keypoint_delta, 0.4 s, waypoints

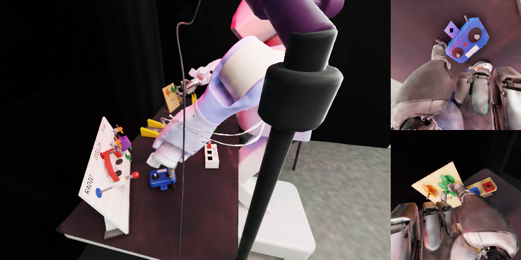R -130 440 1210, -93 12 36, 31 -31 90, 13, tips -47 -78 196, -45 -99 196, -28 -75 101, -8 -76 93, 11 -84 84. L -121 540 508, -33 94 -8, -25 -1 97, 90, tips -61 45 196, -62 152 196, -28 79 96, -7 80 91, 13 87 82. Camera 597, 0 55 83, 100 0 0

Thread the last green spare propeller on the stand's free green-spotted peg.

R495501502502499504499502494t500501500i500500500m500500500 L500500500499500504501500495t500500500i500499500
